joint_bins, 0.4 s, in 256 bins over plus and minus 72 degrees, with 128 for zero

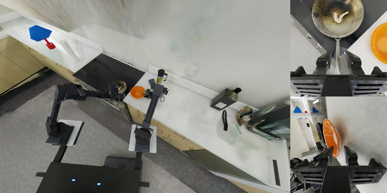R joints -18 58 5 78 61 -60, 454 -260 31, 32 79 -53, -22 -48 -85, 38. L joints -51 44 7 57 39 -112, 390 -7 64, 50 16 -85, 31 -95 1, 44. Camera -101 -314 938, 51 3 -86, 7 -100 0

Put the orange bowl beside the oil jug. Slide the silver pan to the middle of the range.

130 130 127 131 127 128 26 130 133 125 131 126 127 0
